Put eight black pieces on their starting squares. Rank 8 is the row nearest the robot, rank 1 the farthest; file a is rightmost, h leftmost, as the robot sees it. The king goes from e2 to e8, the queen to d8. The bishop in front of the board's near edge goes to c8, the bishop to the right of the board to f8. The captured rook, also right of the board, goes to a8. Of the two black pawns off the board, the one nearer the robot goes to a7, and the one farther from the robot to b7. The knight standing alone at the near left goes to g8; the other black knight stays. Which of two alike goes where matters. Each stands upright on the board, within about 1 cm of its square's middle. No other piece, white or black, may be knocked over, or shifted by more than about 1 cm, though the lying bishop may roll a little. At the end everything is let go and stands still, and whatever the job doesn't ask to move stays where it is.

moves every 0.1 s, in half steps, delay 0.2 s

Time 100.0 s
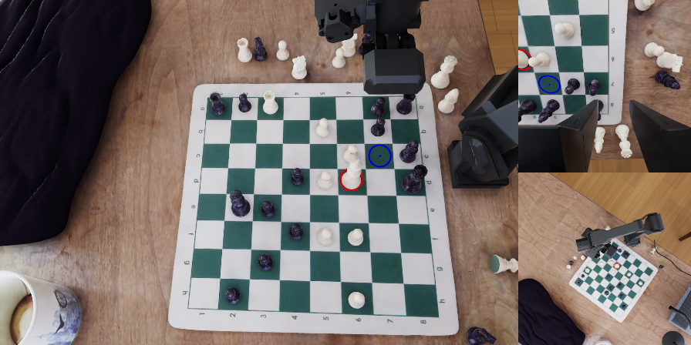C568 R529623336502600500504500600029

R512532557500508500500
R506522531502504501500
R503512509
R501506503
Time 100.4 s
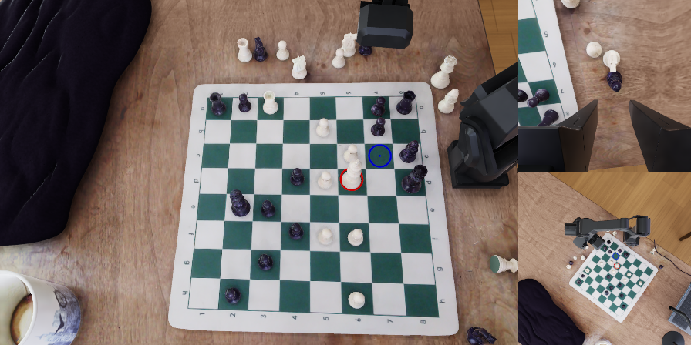C568 R531627355500600500515500599029

hold
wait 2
R493508500
R486514503
R487526501
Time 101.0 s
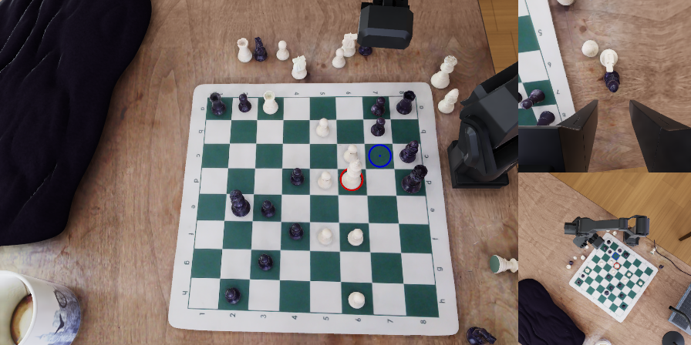C568 R531629356500600500515500599029

R492534502
R494534501
R497532501
R500526500
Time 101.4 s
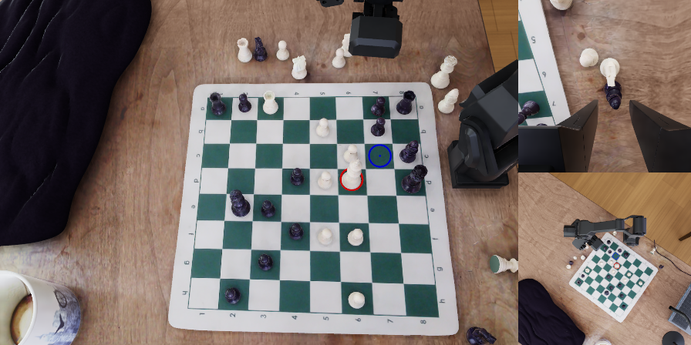C568 R529633356500600500515500599029

R500520500
R501510498
R501506498
R500504500498500499479
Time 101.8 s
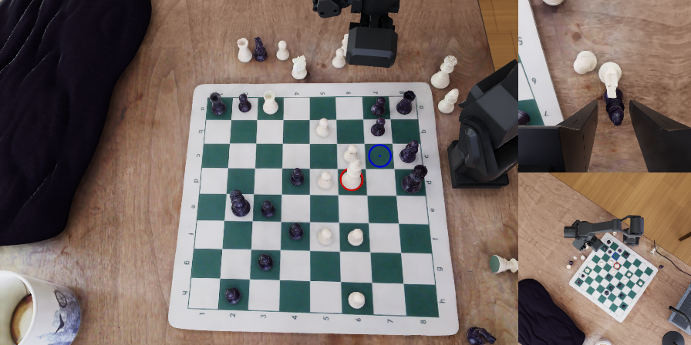C568 R529638356500600500515500599029

R501502498498500499479
R500500500500500500491
hold
hold
